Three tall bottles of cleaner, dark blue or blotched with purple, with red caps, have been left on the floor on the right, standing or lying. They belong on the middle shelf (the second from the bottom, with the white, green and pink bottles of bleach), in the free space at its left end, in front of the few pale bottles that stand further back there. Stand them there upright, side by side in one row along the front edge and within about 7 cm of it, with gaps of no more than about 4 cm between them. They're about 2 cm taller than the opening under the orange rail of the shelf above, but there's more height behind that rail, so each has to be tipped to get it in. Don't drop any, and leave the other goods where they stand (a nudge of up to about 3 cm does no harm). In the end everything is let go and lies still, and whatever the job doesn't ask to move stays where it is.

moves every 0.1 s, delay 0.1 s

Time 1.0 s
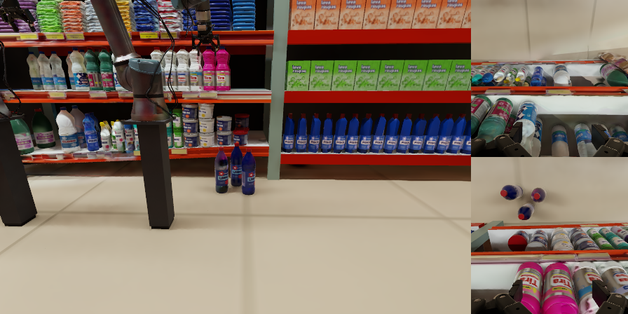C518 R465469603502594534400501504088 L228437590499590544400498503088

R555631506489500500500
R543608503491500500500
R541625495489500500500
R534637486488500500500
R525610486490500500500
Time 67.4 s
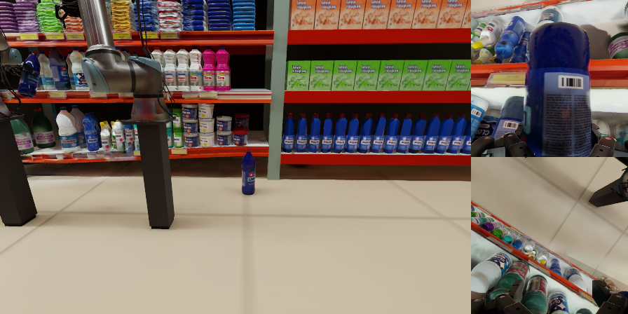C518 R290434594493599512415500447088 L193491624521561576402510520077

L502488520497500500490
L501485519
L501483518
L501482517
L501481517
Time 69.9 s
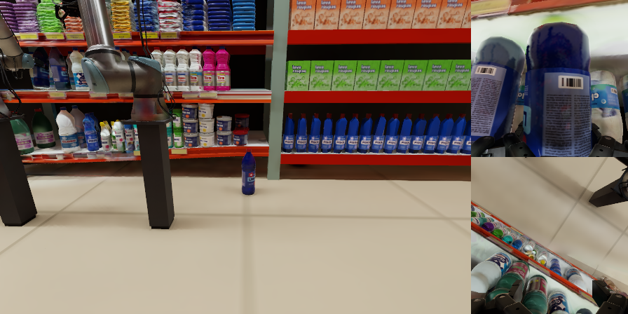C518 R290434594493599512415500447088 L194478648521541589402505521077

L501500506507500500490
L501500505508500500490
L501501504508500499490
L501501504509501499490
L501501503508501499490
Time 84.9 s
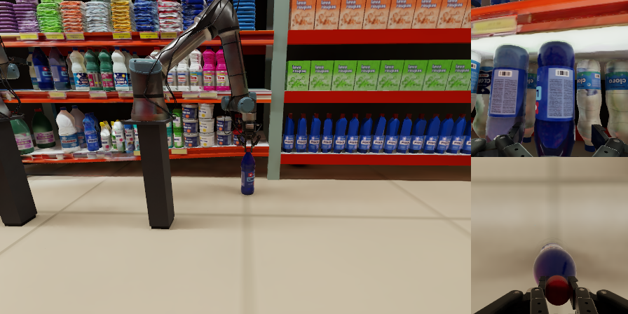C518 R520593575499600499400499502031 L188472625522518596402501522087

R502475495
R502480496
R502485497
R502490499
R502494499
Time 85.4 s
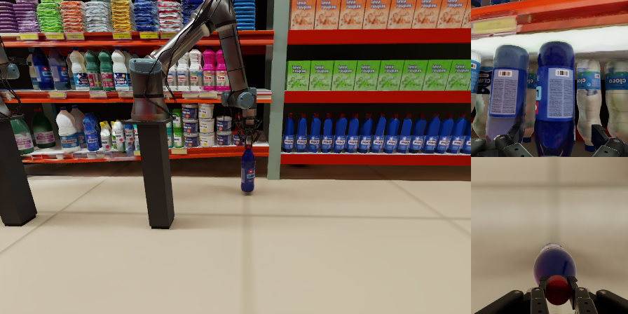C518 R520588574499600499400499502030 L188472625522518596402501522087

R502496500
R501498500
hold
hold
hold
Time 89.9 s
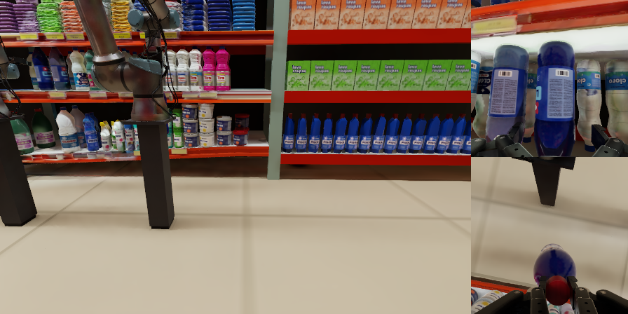C518 R398501573501600495402500482030 L188472625522518596402501522087

R498499498
hold
hold
hold
R499498503
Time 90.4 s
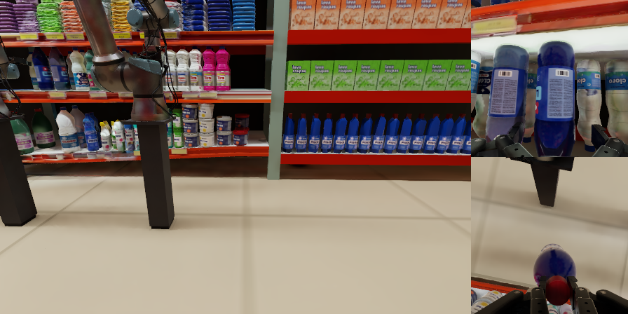C518 R398501572501600495402500482030 L188472625522518596402501522087

R494491511500499499490
R486480522501497499490
R474467536501495499490
R461454548501493499490
R444443558501491500490
R427434565502490500490
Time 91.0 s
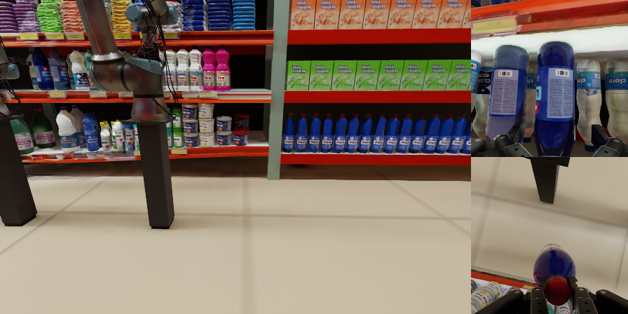C518 R392494579501600495402500479030 L188472625522518596402501522087

R409429568502489500490
R424444552502491500490
R411443549502490500490
R397443543501489500490
R415455533501492500490
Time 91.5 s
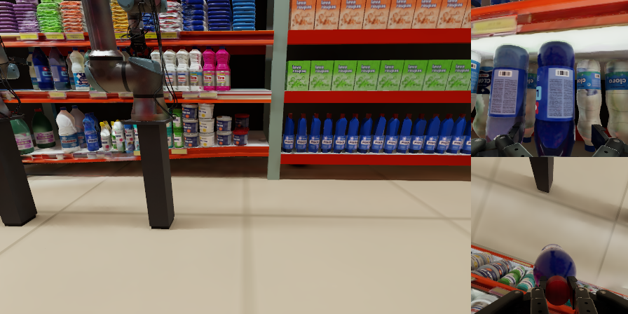C518 R369476597502600497405501469030 L188472625522518596402501522087

R399452529501491501490
R386452521501490501490
R407462515501492501490
R394461508501491501490
R389463499501491501490
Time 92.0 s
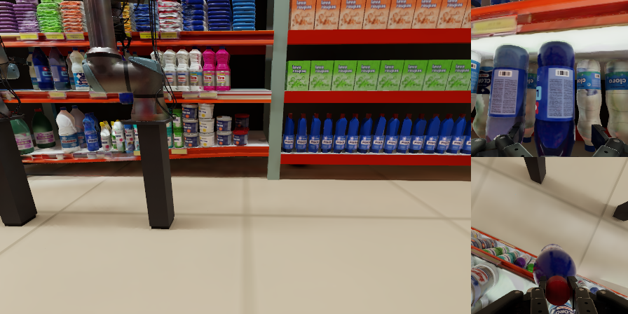C518 R338461604501600498409500460030 L188472625522518596402501522087

R381463491501490501490
R380465483501490501490
R390470477501491501490
R407477476501492501490
R431484480501494500490
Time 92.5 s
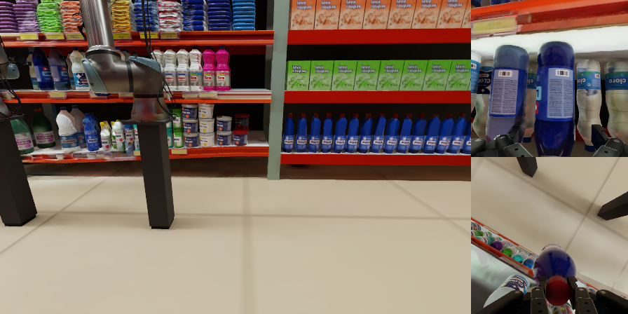C518 R305450601500600499413500451030 L188472625522518596402501522087

R455490486501496500490
R474495492
R487498497
R494499500
R497500501
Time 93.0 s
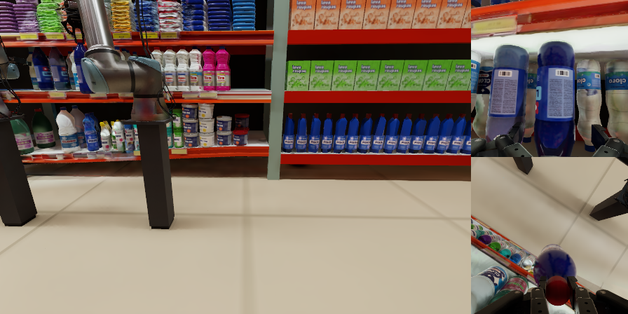C518 R291447596500600500415500447030 L188472625522518596402501522087

R499500502
hold
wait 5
L514502498500502500500
L551505491500509501500
L596508478501517501500
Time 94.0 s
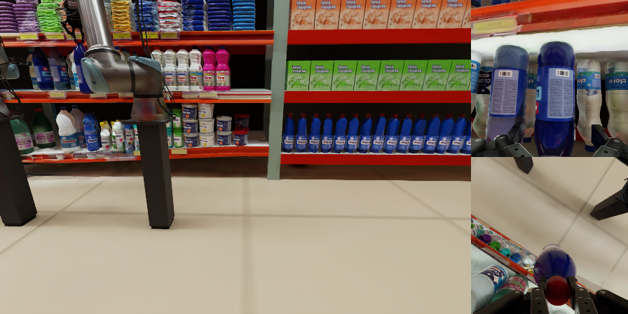C518 R291447597500600500415500447030 L190472625523518596403501523087

L631510462501524502500
L612508465501520501500
L611507456501521501500
L588505459501517501500
L563503469501513501500
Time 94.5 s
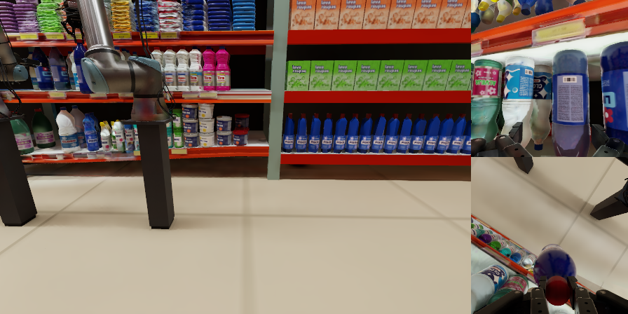C518 R291447597500600500415500447030 L221475617540518590409499541087

L540502479500508501500
L522501488500505501500
L511501494
L505500497
L502500498
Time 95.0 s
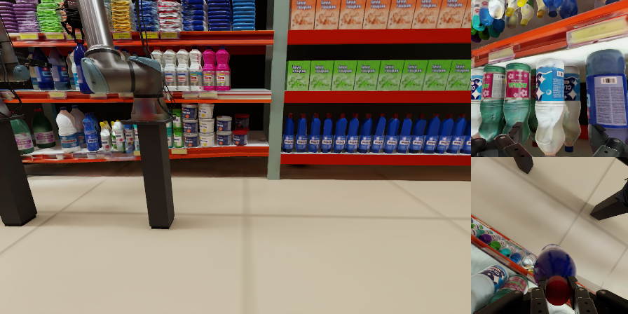C518 R291447597500600500415500447030 L233475611548518586413498549087

hold
hold
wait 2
L515501498500504499500
L553504487500514499500
L599508469500528498500
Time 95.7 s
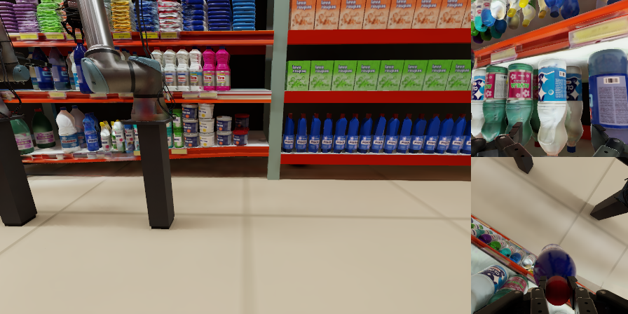C518 R291447597500600500415500447030 L235475610549518585414498550087

L636511447500540498500
L616509452500535498500
L615508440500536499500
L590506445500530499500
L564505458500522499500
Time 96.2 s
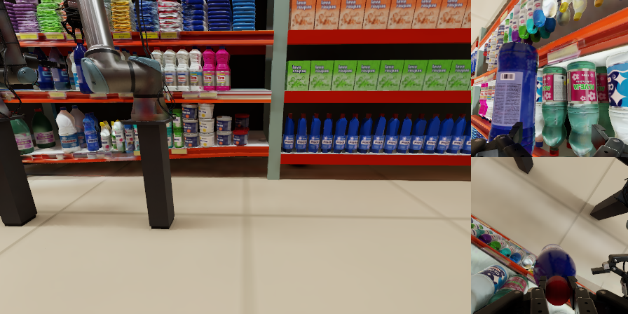C518 R291447597500600500415500447030 L267478598575517564435499576087

L540503472500514499500
L521502484500508500500
L510501492500504500500
L505501496
L502501499
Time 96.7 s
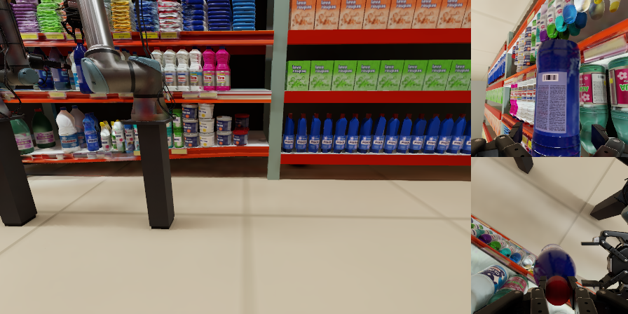C518 R291447597500600500415500447030 L280478590584516552447499585087

hold
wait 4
L503501504
L507503507
L511504510
L513505511
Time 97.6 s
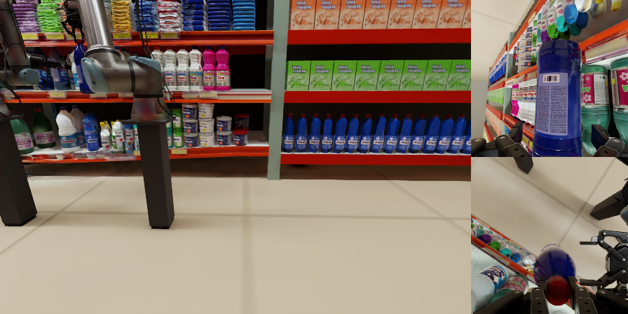C518 R291447597500600500415500447030 L281479591584516552448499585087

L515506512500499500500
L515506512
L516505512
L517504511
L517504511
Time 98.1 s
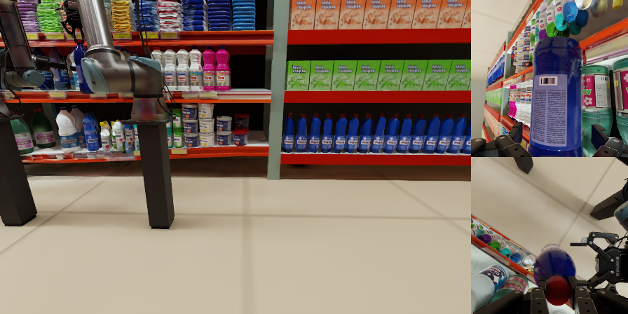C518 R291447597500600500415500447030 L285481594584516552447499585087

L518503511
L518503510
L518503510
L518503510
L518503510
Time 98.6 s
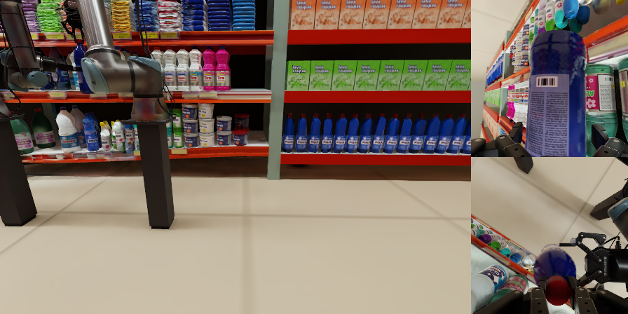C518 R291447597500600500415500447030 L290482598584516553447499585087

L515503509
L512502507
L509502505500500500460
L507501503499500500460
L504501502499500500460
